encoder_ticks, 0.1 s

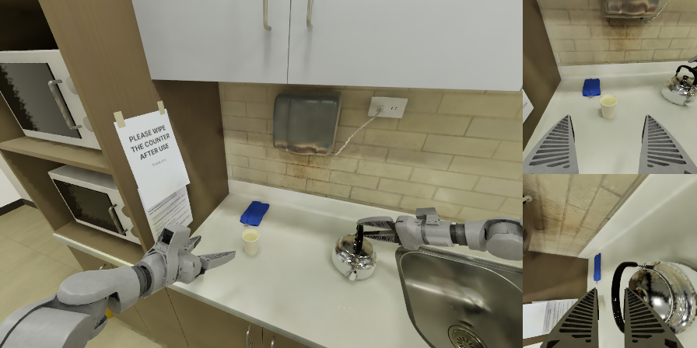R joints -28 -60 -18 -57 108 -65 15, 613 -337 187, 59 64 -49, -20 -47 -86, 45. L joints 78 19 -12 -147 -10 57 -27, 498 169 228, 77 -40 -50, -46 -89 0, 119. Base. Camera 55 22 732, 87 1 -50, 0 -100 -1
1730,1371,1848,1399,3274,1309,2223,45,2933,2264,1911,372,1930,2700,1736,119,0,0,2048

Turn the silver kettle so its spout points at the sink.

1543,1340,1984,1224,3408,1439,2092,46,2933,2264,1911,372,1930,2700,1736,119,0,0,2048
